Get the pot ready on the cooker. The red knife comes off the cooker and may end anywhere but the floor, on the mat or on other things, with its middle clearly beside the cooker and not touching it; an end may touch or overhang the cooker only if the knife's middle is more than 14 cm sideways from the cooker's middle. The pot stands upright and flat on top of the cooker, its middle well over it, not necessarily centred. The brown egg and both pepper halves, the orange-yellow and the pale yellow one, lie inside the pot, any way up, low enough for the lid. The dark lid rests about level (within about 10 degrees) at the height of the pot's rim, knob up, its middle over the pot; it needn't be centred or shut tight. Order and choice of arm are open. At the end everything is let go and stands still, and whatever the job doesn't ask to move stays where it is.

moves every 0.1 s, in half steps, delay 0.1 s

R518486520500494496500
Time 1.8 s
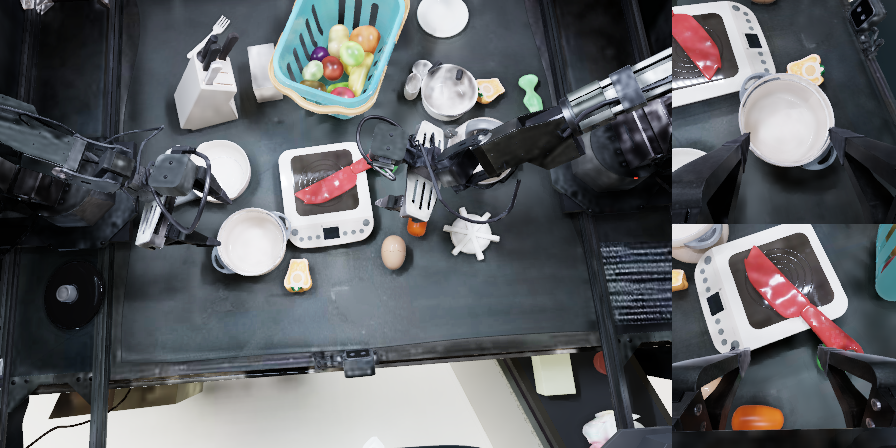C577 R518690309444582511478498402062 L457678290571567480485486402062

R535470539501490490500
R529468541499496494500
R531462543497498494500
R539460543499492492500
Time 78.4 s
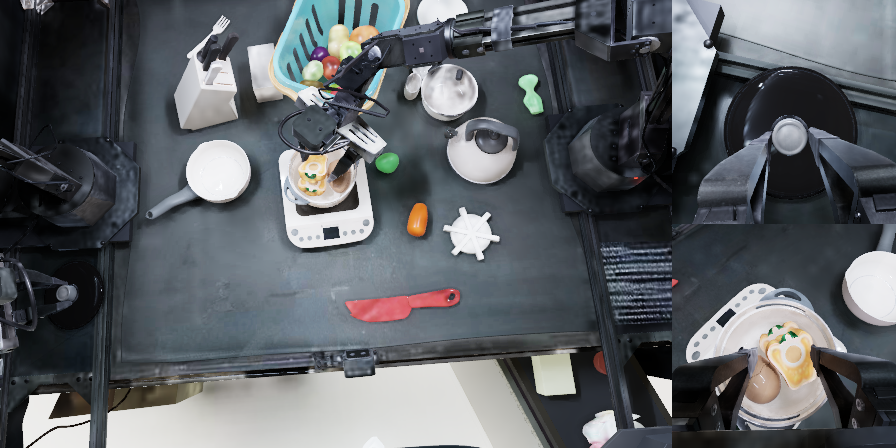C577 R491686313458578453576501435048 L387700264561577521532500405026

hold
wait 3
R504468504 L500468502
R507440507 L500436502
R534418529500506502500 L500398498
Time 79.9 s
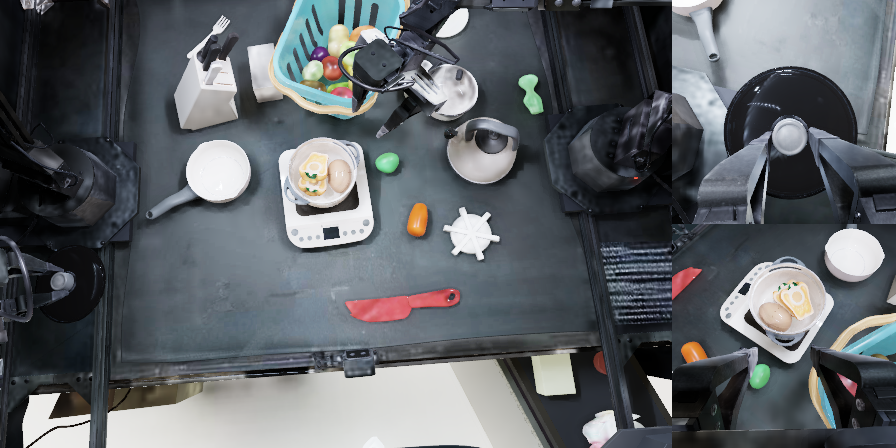C577 R513669328452578460565501424048 L402673267557580520532501405026

R533492533500506500500 L553496516498498502490
R534492529502506500500 L560496525500502504490
R537492535500508500500 L575494534498498504490
R526494528 L552496524
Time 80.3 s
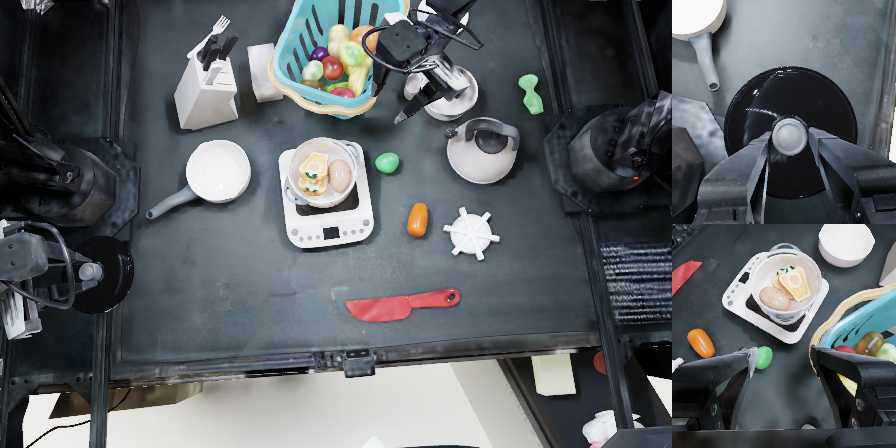C577 R519667333451578462562501421048 L412672271555581519532501405026

R513498517 L550496524498500502490
R505500508 L558496529
R503502506 L573494540498498504490
R501502506 L552498528
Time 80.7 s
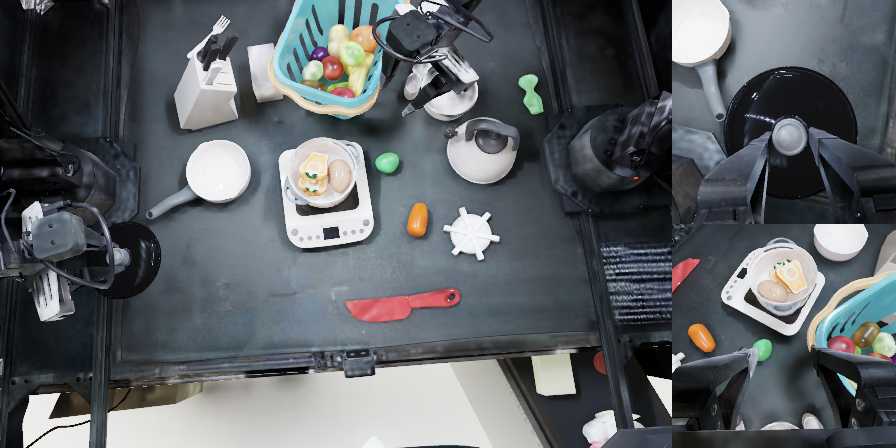C577 R521667335450578463560500420048 L422671276553583518532501405026

R501500508 L552498528
R500500506 L558496529500504502490
L571494540500500504490
L550496528
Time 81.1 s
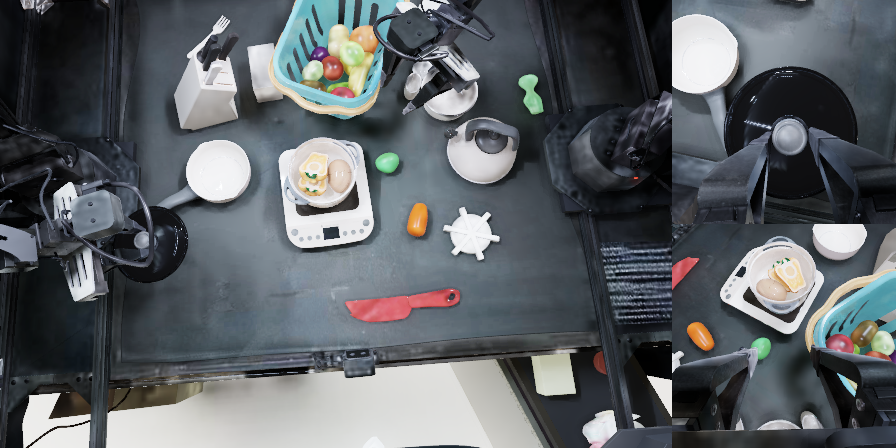C577 R522667336450578463560501420048 L430670281551584518531501405026

L550494524
L560492523496502502490
L576488532496498504490
L557488519494496501490
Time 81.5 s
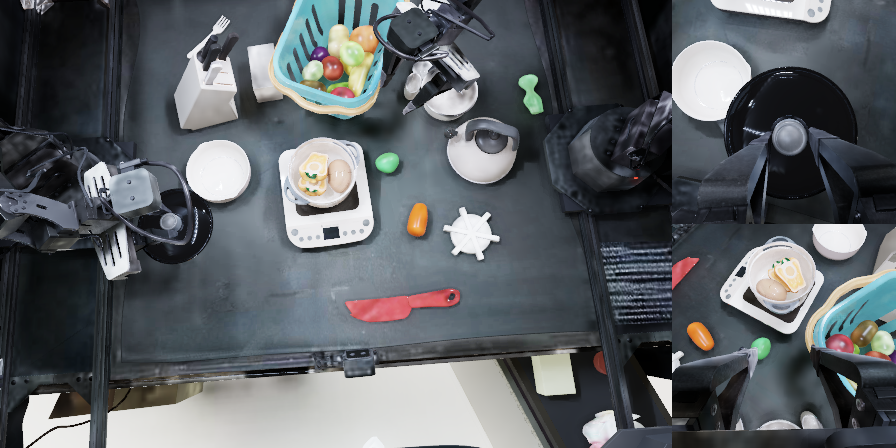C577 R522667336450578463560501420048 L439671288548585519531503405026

L557488519
L567486520496502502490
L582484533
L560486521
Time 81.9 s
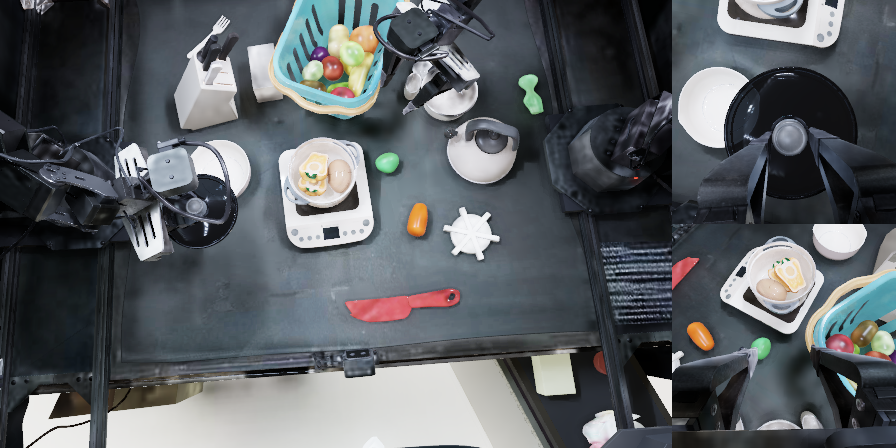C577 R522667336450578463560501420048 L450670295545588519532504405026

L559486519496500500490
L563486517
L566486526496498500490
L558486521
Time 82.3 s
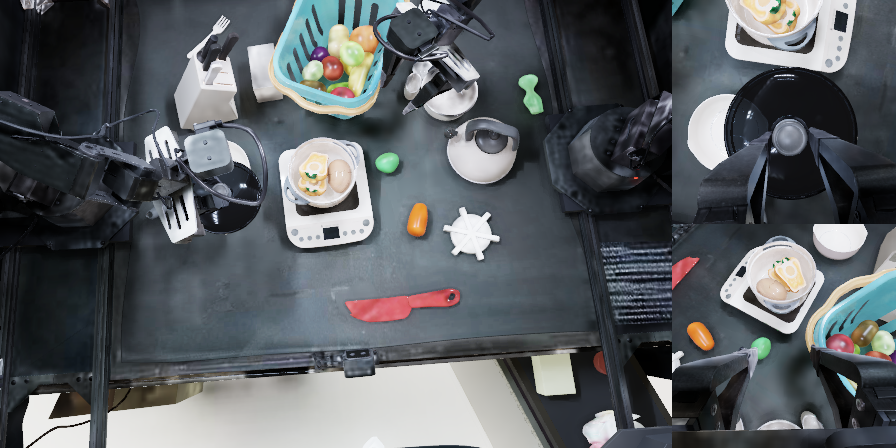C577 R522667336450578463560500420048 L459670300542589518532504405026

L545486512496500498490
L540492507
L536496505
L534498505496500496490
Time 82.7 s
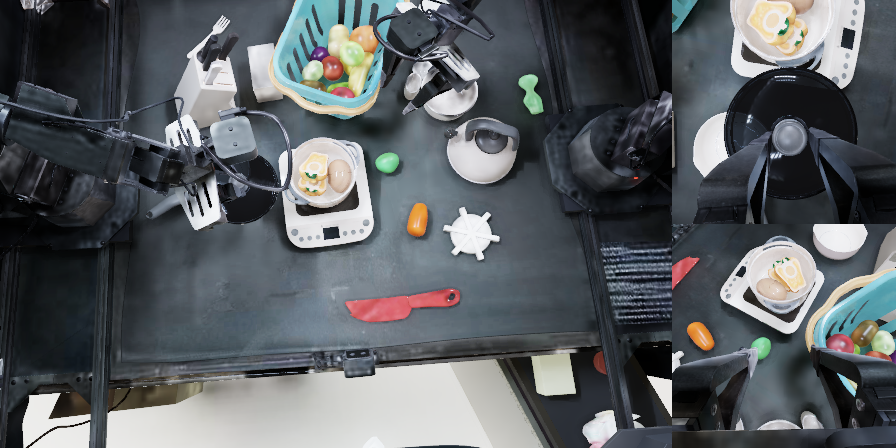C577 R522667336450578463560500420048 L465670304540590518532504405026

L532496503
L530494502
L530494502
L530496502
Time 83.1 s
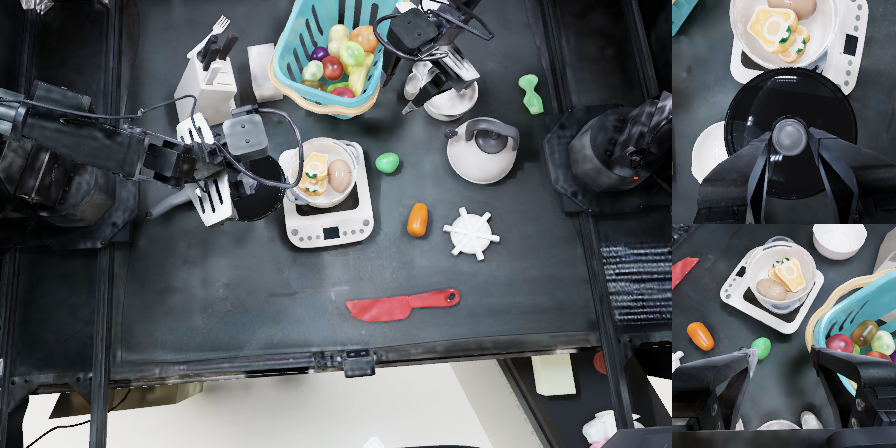C577 R522667336450578463560500420048 L467672305539590517532504405026

L526494502
L522490500
L520486498
L516486497
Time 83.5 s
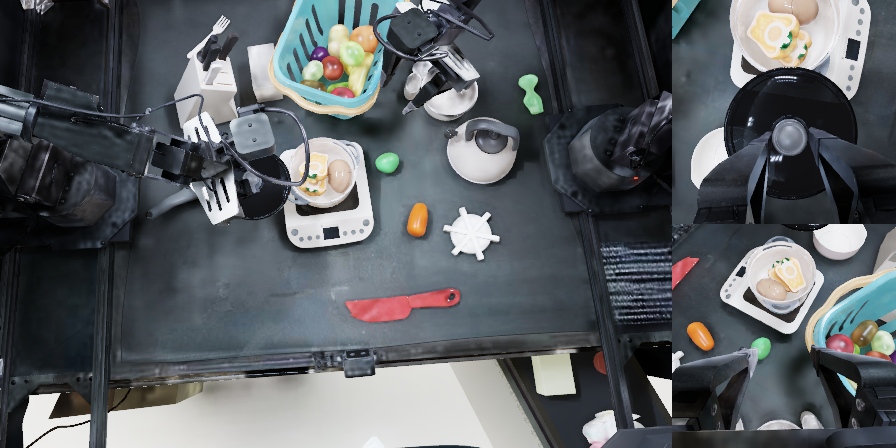C577 R522667336450578463560501420048 L469673306539590517532504405026

L516486497
L516486497
L512490497
L508494499
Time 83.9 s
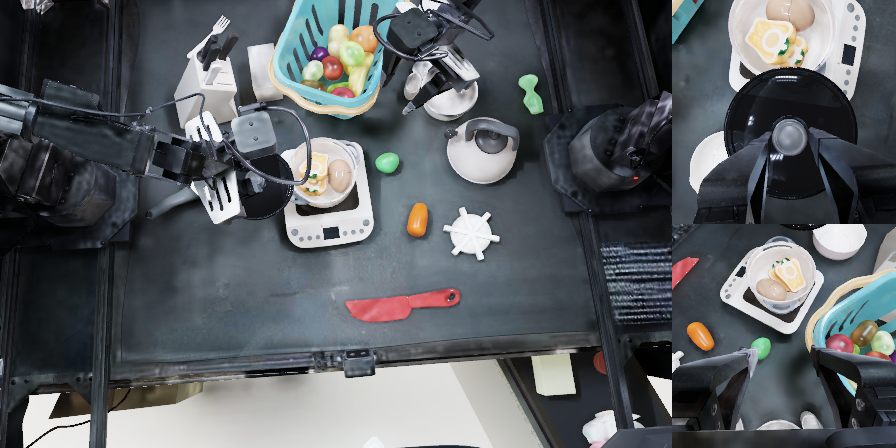C577 R522667336450578463560501420048 L470672305541590516532502405026

L504498500
hold
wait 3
L527502508502500502490
L553506516
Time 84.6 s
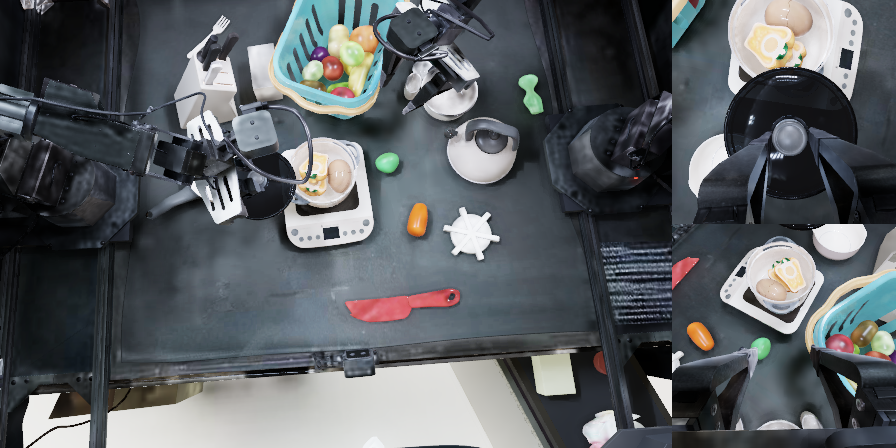C577 R522667336450578463560501420048 L472671305542589516532502405026

L570510526
L576510528
L572508526
L545504516
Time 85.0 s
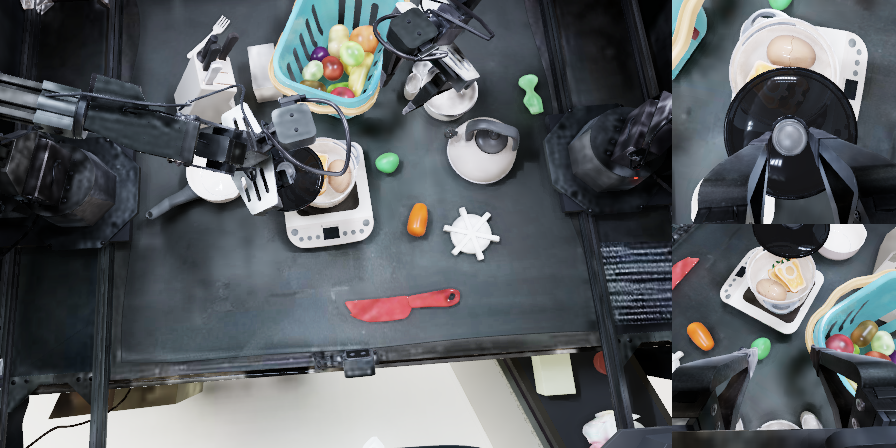C577 R522667336450578463560501420048 L483673310541590517532504405026

L535504513500500500490
L535504511
L535506511
L531504511
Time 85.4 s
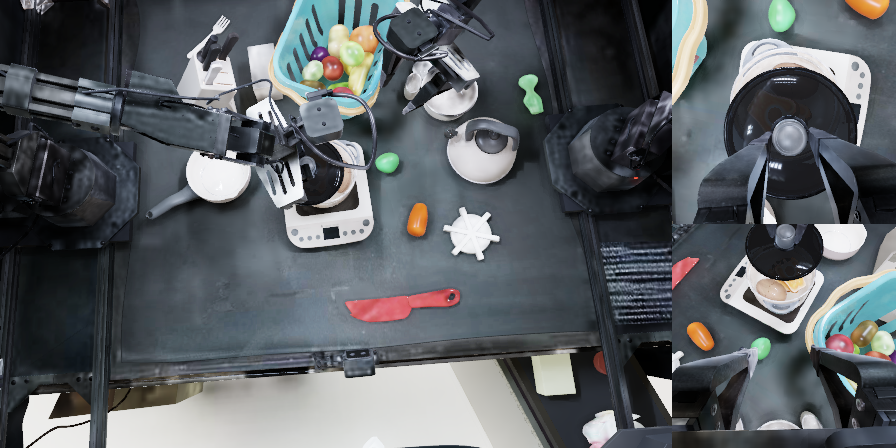C577 R522667336450578463560501420048 L491675312540590517532504405026

L523500508
L516504505
L508508503
L506510502
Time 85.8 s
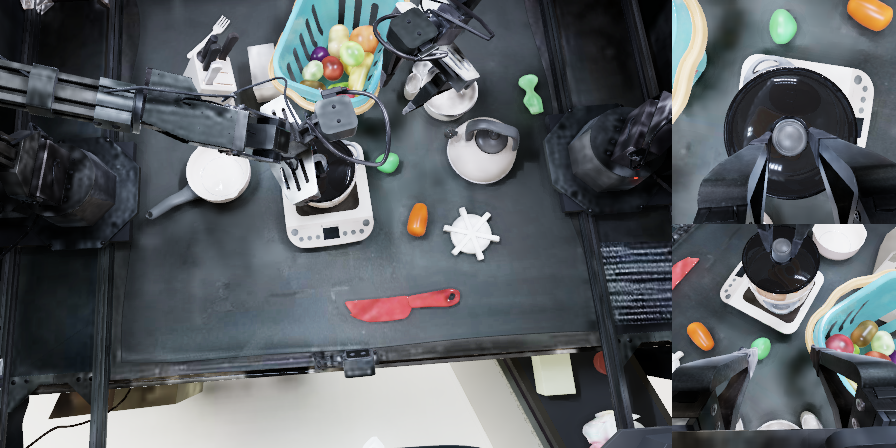C577 R522667336450578463560501420048 L494677313540590517532504405026

L504512502
L502512502
L500510502
L498508502
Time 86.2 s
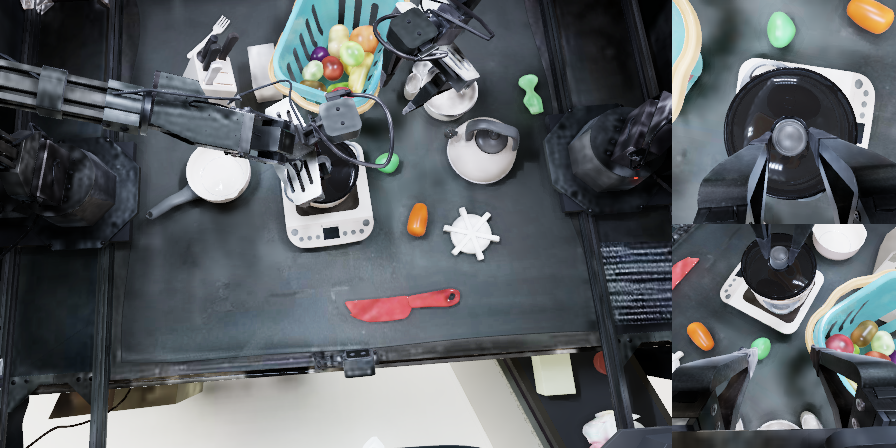C577 R522667336450578463560501420048 L496678314541590517531504405026

L496506504
L494504503
L494504501
L494502501
L492502499
L492502499
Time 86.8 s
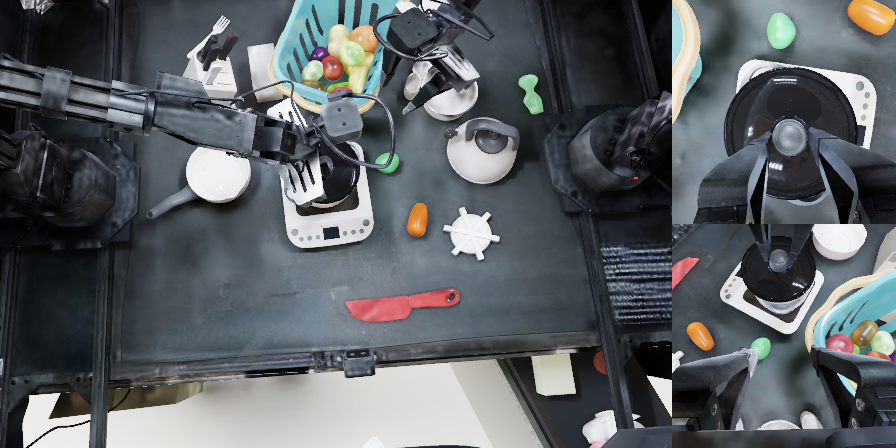C577 R522667336450578463560501420048 L496679314541590517531504405026

L494502501502498500521
L496498500502500500521
L498496498502500500515
L498496496
